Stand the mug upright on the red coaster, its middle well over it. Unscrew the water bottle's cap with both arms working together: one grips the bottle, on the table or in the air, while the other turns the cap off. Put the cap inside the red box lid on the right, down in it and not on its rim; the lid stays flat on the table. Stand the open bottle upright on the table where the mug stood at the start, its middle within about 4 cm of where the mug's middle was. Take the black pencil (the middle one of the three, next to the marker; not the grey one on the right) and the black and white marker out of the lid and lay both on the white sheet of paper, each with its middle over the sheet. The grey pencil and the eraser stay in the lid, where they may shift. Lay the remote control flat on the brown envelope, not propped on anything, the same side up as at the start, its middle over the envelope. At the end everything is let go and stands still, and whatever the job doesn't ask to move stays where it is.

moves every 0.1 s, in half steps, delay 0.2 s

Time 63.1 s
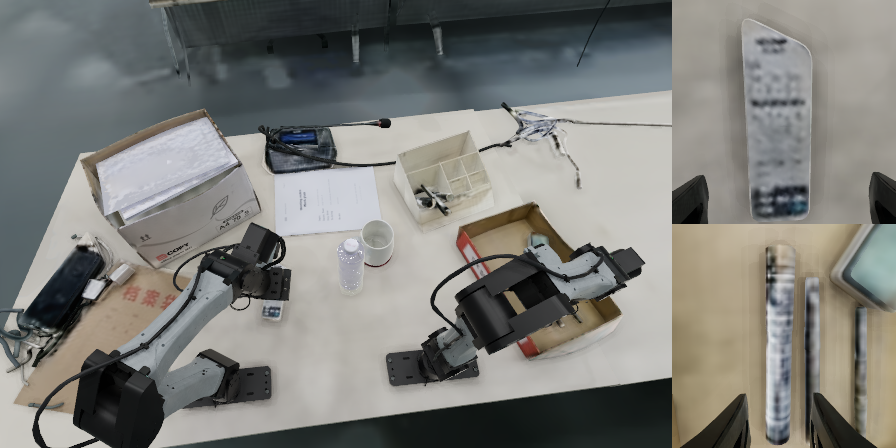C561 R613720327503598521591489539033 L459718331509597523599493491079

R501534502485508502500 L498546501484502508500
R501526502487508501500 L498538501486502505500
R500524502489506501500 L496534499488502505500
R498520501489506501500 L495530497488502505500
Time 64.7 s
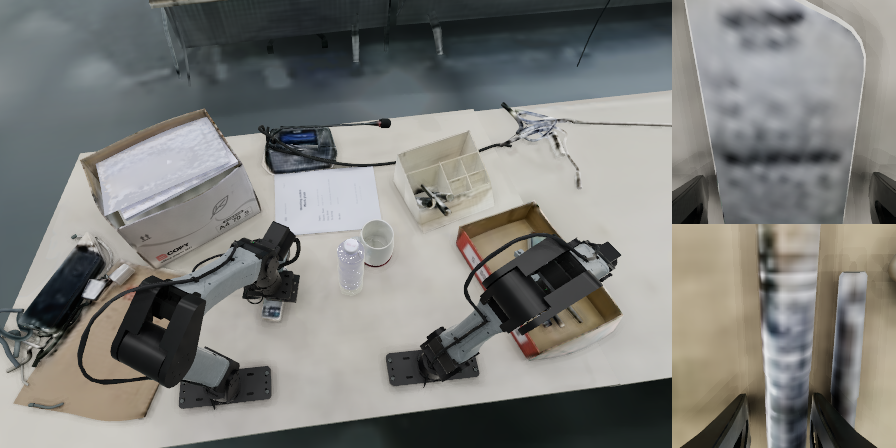C561 R614734328498600504593500537033 L459734331501600504600500490079

L499498504
L499496504
L501498504
L501498504
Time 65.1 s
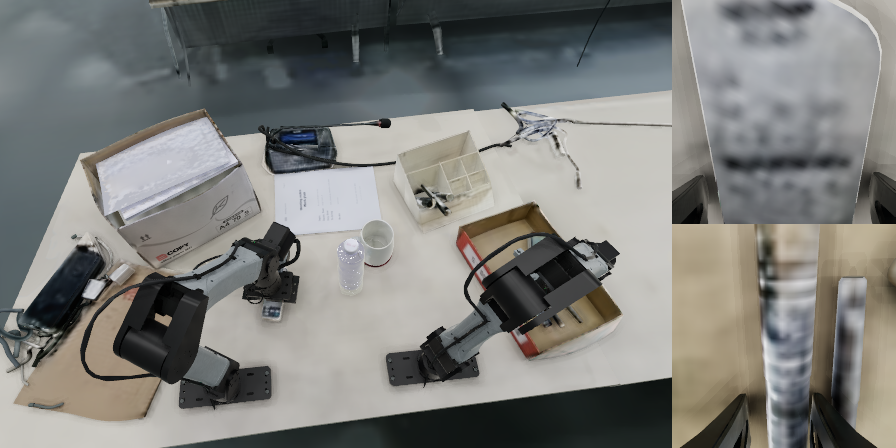C561 R613734328499600503593500536033 L459735331500600503600500490079

L503496503
L503496505
L503496505
L501498502
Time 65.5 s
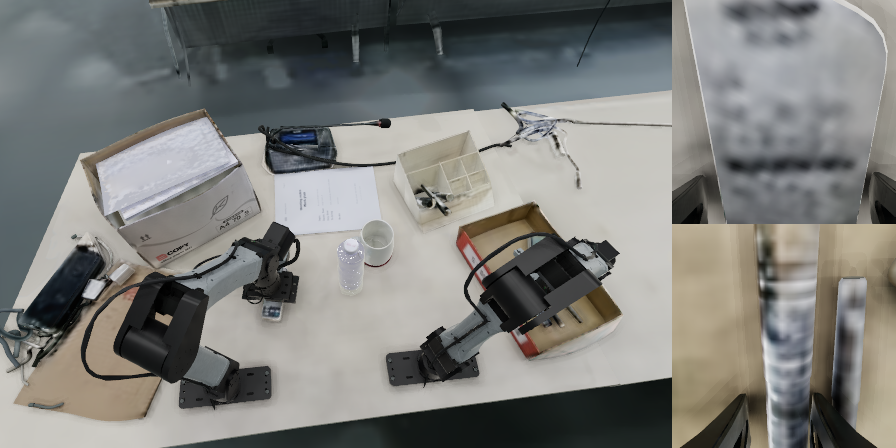C561 R613734328499600503593500536033 L459735331500600502600500490079

hold
hold
hold
hold
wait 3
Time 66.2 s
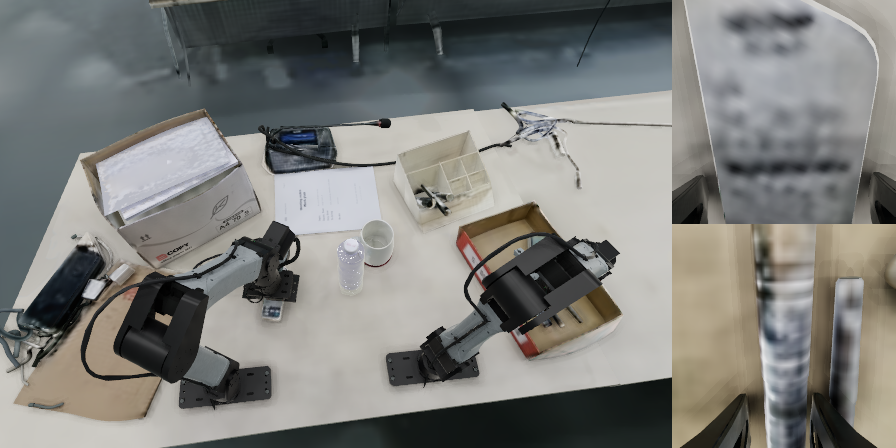C561 R614734328499600503593500536033 L459735331500600503600500490079

hold
R500500500500500500467 L500500500500500500460
R500500500500500500467 L500500500500500500460
R498500500500500500482 L500498500500500500460
R500500500500500500482 L500500500500500500460
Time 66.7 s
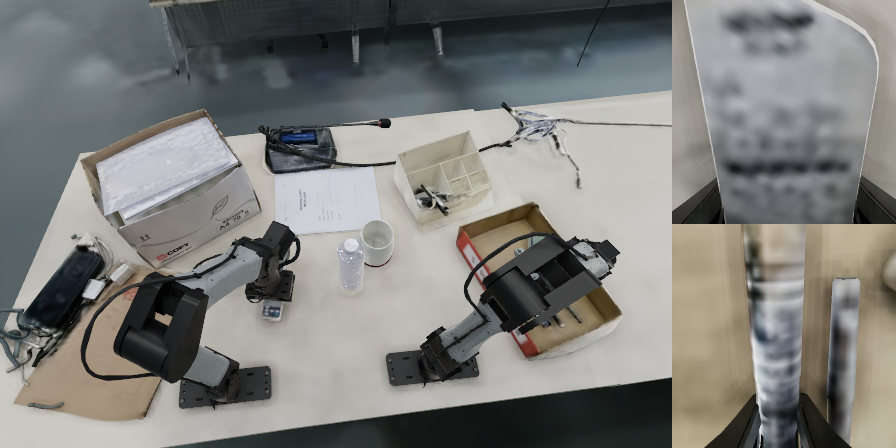C561 R614734328499600503593500536019 L459735331500600503600500490053

R498500500500500500482 L500500500502500499460
L500500500502500499460
R495456503504500493490 L496460499507494496490
R493414504508500485490 L490418498515488491490
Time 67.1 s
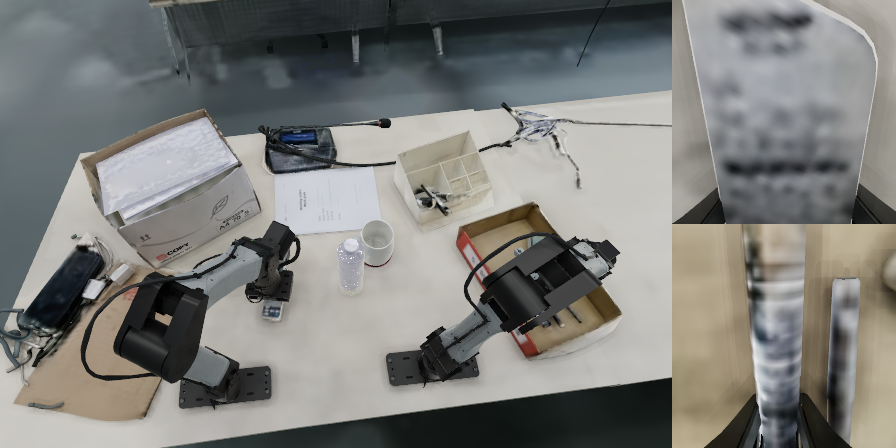C561 R614734328499600503593500536019 L459735331500600503600500490047

R483394518506502483490 L475410502515478491490
R478396532504504484490 L466424514515470491490
R465420534500504492490 L457450508505466495490
R454440534499508496490 L447466497500466498490
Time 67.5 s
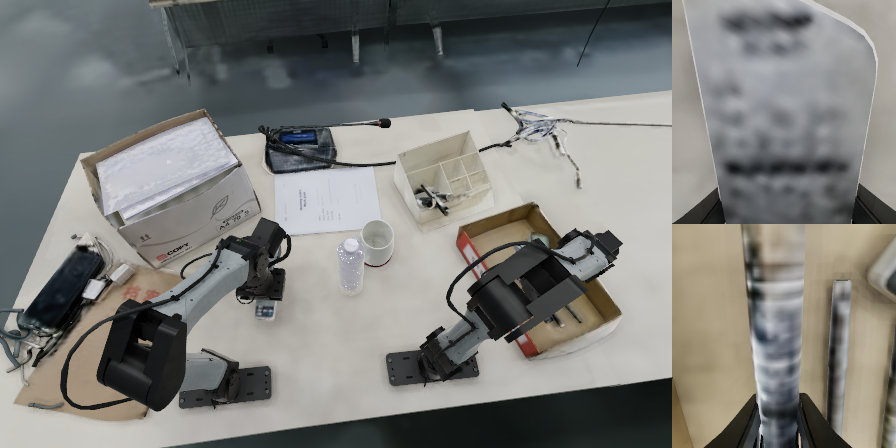C561 R610723329502600504593497538019 L455725330502600506600499497047

R450446537499508496490 L441468498502466499490
R447448538501510496490 L435470498502468499490
R443452539501510496490 L431474497504468499490
R440456541501510496490 L427478496504470499490
